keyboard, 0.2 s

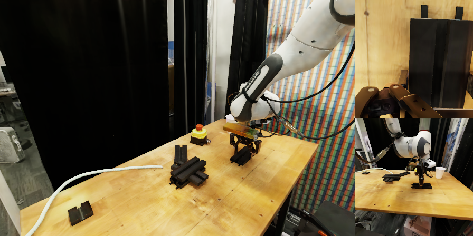R 295 465 710, 0 100 -1, -69 1 72, 63. Camera 477, -1 35 94, 100 4 0

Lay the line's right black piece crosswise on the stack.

> x40
